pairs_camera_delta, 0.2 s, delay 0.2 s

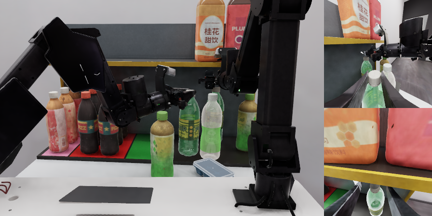R 195 -99 929, -9 -15 98, 100 -2 9, 54. L 86 -50 833, 86 -29 41, 49 25 -84, 28. Camera 404, 0 -96 -27

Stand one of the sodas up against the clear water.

R: position x=+1 y=+0 z=+0 rotation rx=+0.3 ry=+0.3 rz=-0.2 grip=+1 | L: position x=+0 y=+7 z=+1 rotation rx=+1.1 ry=+0.4 rz=-1.7 grip=-12
